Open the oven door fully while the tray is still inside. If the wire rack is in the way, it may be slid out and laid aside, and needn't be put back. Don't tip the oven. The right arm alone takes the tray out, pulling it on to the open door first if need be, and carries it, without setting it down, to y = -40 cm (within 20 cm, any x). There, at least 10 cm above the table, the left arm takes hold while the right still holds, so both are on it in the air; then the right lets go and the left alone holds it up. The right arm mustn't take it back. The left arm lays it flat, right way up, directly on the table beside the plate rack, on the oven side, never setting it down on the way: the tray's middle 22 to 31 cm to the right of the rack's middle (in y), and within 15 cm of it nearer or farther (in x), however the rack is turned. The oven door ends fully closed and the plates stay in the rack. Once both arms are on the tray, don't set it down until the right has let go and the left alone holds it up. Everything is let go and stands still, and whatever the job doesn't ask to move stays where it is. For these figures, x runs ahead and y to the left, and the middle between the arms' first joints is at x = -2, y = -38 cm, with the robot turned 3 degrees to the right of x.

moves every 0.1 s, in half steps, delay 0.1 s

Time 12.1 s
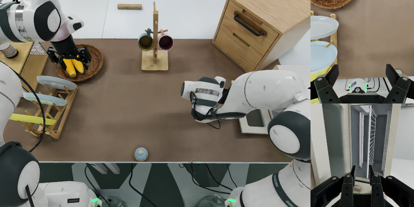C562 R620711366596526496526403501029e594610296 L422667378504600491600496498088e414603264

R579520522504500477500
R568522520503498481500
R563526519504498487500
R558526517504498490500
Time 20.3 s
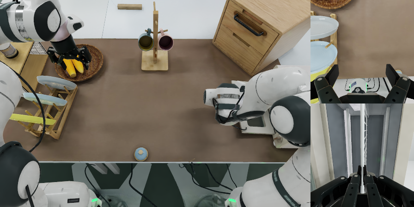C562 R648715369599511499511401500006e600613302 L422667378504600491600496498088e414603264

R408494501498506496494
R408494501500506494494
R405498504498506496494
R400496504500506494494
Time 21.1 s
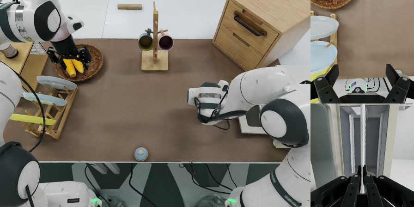C562 R628714369600509498509400500006e593616305 L422667378504600491600496498088e414603264

R374500509499504489494
R373502507499504489494
R377504503501506487494
R385506499501506487494
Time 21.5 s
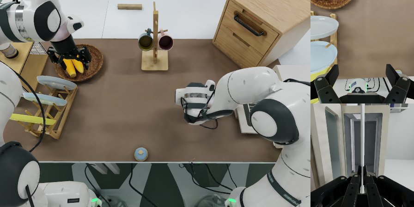C562 R612713371600507501507400500006e587619308 L422667378504600491600496498088e414603264

R417468493499508489494
R447428490501510490495
R472394486500510492495
R484372485497510495495
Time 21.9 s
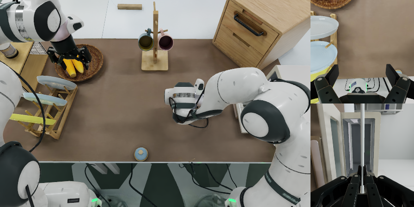C562 R603707372600503500503400499006e584620308 L422667378504600491600496498088e414603264

R495368479497508497494
R504372474496506499495
R532400470496506499495
R559428464494506497495
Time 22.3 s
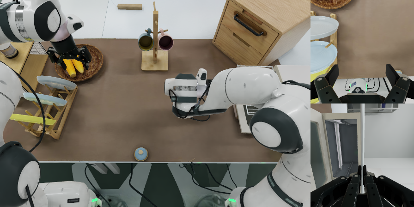C562 R604688373600503499503400498006e586614300 L422667378504600491600496498088e414603264

R580462464496504496495
R592488469
R585498477
R585498482
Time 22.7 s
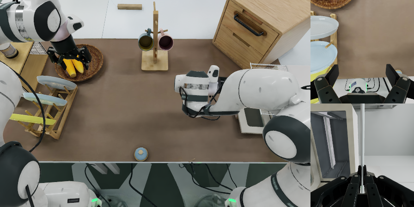C562 R617685369600503496503400499006e590609293 L422667378504600491600496498088e414603264

R584496484
R576494487
R580492488
R580492488
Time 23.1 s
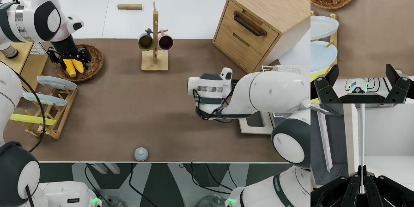C562 R630686367600503496503400499006e594606289 L422667378504600491600496498088e414603264

R573492490
R566498492
R553504494
R537504498
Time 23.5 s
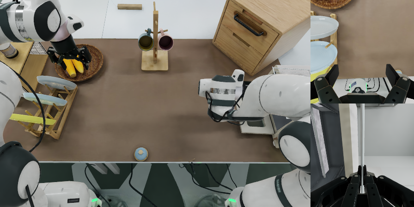C562 R641687365600503496503400499006e596605285 L422667378504600491600496498088e414603264

R526506501
R519508503
R516508506
R510506506
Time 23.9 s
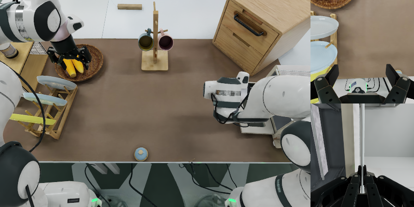C562 R646689364600503496503400501006e597605285 L422667378504600491600496498088e414603264

R510506506
R509508508
R510510506
R512512508
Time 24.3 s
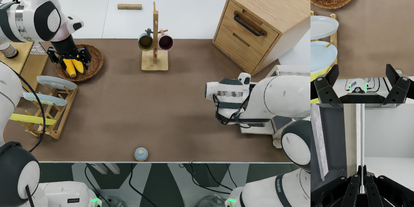C562 R648690364600503497503400501006e598605285 L422667378504600491600496498088e414603264

R510512509
R506508511
R501506511
R498504511
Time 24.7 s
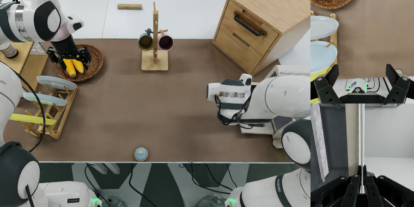C562 R649691363600503497503400501006e598605285 L422667378504600491600496498088e414603264

R498504511
R498504511
R498504511
R498504509
R498502509
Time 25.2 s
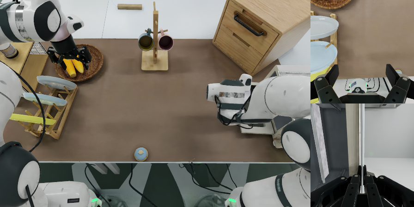C562 R649692364600503498503400500006e598605286 L422667378504600491600496498088e414603264

R497498506
R497496506
R496496504
R496496504
R496496504
R496496504
R496496504
R496496504
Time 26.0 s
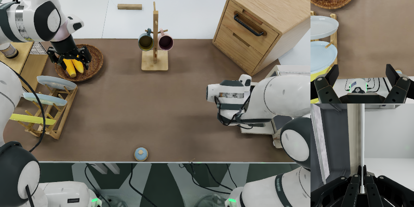C562 R649692364600502498502400500006e598605287 L422667378504600491600496498088e414603264

R497496503
R497496500
R499496499
R499496499
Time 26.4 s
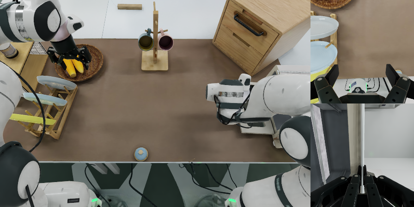C562 R649692365600502497502400500006e598605287 L422667378504600491600496498088e414603264

R497496497
R497496497
R497496497
R497498497
R497498497500500500520
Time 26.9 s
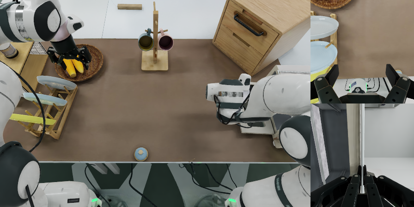C562 R649692365600501497501400500006e598606288 L422667378504600491600496498088e414603264

R497498497500500500520
R497498497500500500520
R499500499499500501510
R496502499
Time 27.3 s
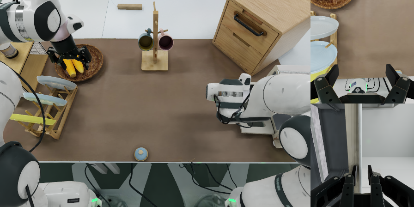C562 R650691365600501497501400500025e598606288 L422667378504600491600496498088e414603264

R496502499
R497502497
R497502497
R497504497
R497504497
R497504497
R480502498
R460502499
R442504499499500504500
R433506497497502506500
R439510494492502506475
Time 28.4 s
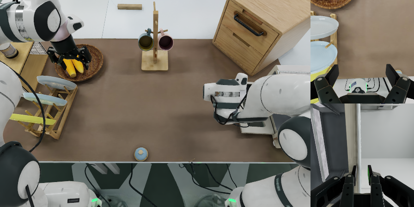C562 R643691366600501499501400499025e597606288 L422667378504600491600496498088e414603264

R449512494486502506475
R466514493472500507475
R476516494462498506490
R484516494454496507500
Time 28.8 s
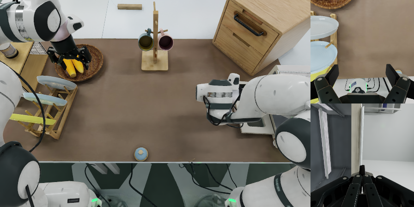C562 R637691367600501501501400506000e595606288 L422667378504600491600496498088e414603264

R487518494449494506500
R490522494447492506500
R493524493445490507500
R496524496444486509500
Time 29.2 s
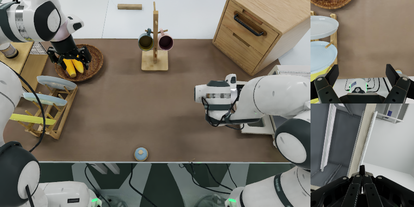C562 R635692367600502503501406533000e595606288 L422667378504600491600496498088e414603264

R497522497444484509500
R499516499445484507500
R499512499445482507500
R499510499445482507500
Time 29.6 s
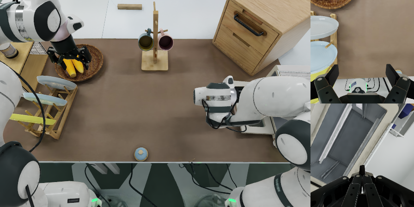C562 R635696367600505506501416555000e595606287 L422667378504600491600496498088e414603264

R499508499445482507500
R499508499445482507500
R500508500445480507500
R501510499445480507500
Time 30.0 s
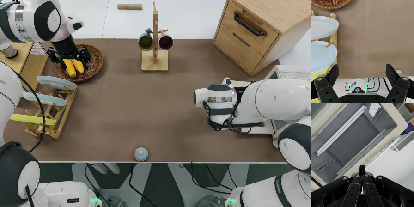C562 R634697368599510510498437578000e595605284 L422667378504600491600496498088e414603264

R501510499445482507500
R504510498445482507500
R504510498445482507500
R507510498447482509500
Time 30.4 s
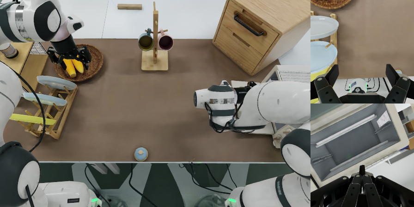C562 R633699369598514514493458590000e595604281 L422667378504600491600496498088e414603264

R507510498447482509500
R507512495447484509500
R507512495447484509500
R524524494457486512500
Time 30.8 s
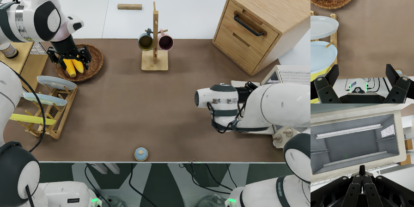C562 R632700370597520516486487598000e596603278 L422667378504600491600496498088e414603264

R541538493467490516500
R562550494477494520500
R575558494487494521500
R558544495492494517500
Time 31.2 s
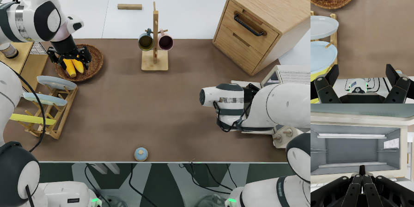C562 R637705371595527515484499599000e597603278 L422667378504600491600496498088e414603264

R556544494494496516500
R553544494497496516500
R544536496496494513500
R545534495498496511500
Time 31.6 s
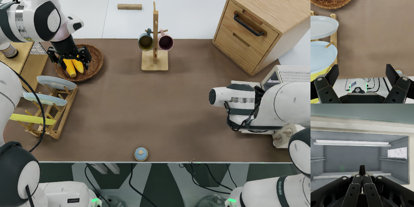C562 R647712371593533515484500599000e600602278 L422667378504600491600496498088e414603264

R542532495499496510500
R539532495499496510500
R531528495500496508500
R525528496500496508500
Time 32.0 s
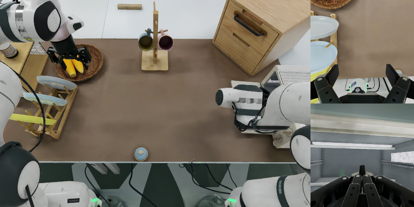C562 R654714370593534515484501599000e601603279 L422667378504600491600496498088e414603264

R522526496502496507500
R520526496502498507500
R520526496502498507500
R518526495502498507500
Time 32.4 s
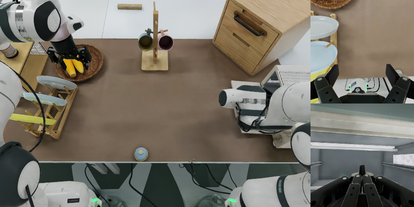C562 R657715370593534515483502599000e602603280 L422667378504600491600496498088e414603264

R520526496503498508500
R518524495503498508500
R512522495503498508500
R507520495503498508500
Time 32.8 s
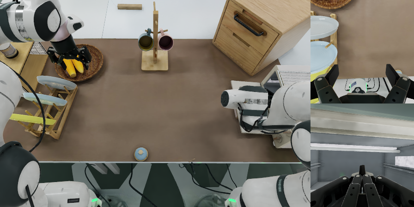C562 R659716370593534515483502599000e603603281 L422667378504600491600496498088e414603264

R501518496503498508500
R501518496503498508500
R501518496503498508500
R501518496503498508500
R501518496503498508500
R501516496503498508500
R503512494503498505500
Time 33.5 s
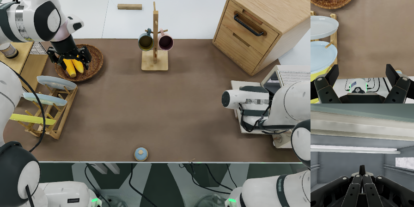C562 R659718370592536516483501599000e603603281 L422667378504600491600496498088e414603264

R501506496
R500504497
hold
hold
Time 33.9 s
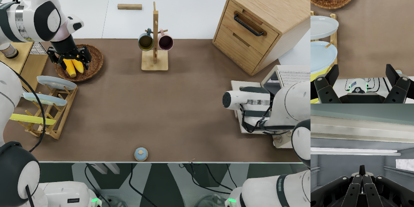C562 R660718370592536516483500598000e603603281 L422667378504600491600496498088e414603264

hold
hold
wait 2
R500496497
R499496499
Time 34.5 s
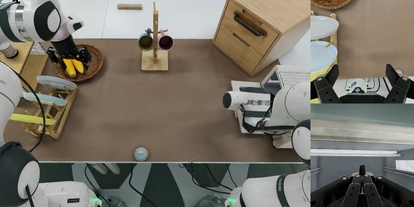C562 R660719370592537517482500598000e604603281 L422667378504600491600496498088e414603264

R499496499
R499494499
R520498496499506499500
R539500495500512497500
R558504495500518494500
R566508498501522493500
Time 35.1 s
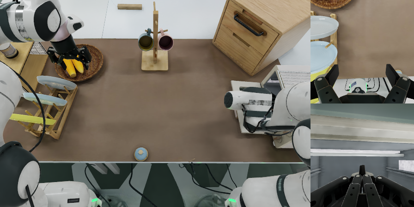C562 R663719369592537514485500599000e604603281 L422667378504600491600496498088e414603264

R567512503500520492500
R565514505500518492500
R561516509498514490500
R559514509498512493500
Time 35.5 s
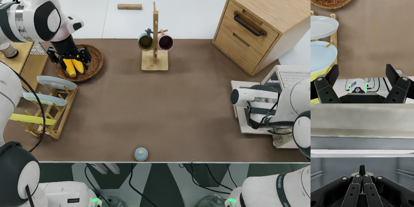C562 R673721367593535506494499600000e607605286 L422667378504600491600496498088e414603264

R557514508498510493500
R556514510498508493500
R553514510498506493500
R550514510500506494500
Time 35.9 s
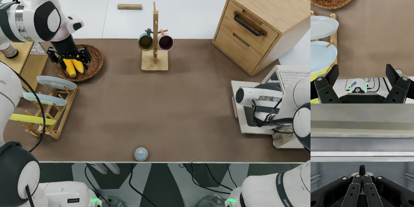C562 R682723367594534502498500600000e610606290 L422667378504600491600496498088e414603264

R546514512498506496500
R543512512
R539512513
R536514514501504499500
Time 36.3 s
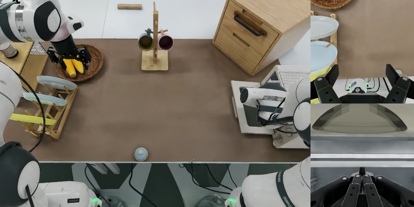C562 R688724366595532500500500600000e612608293 L422667378504600491600496498088e414603264

R526512513
R521514513
R515516513499502501500
R511514512
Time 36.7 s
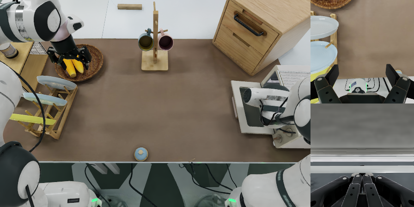C562 R692725366595532499501500600000e614609294 L422667378504600491600496498088e414603264

R508516512499500504500
R506518514
R506520514499500504500
R505522512499500507500
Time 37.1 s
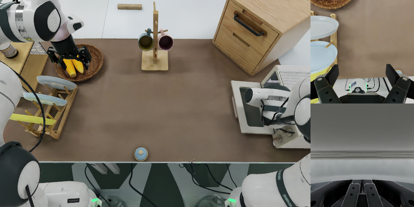C562 R692727366594534499501500600000e614609295 L422667378504600491600496498088e414603264

R505518512
R505512512
R503510511
R501510511
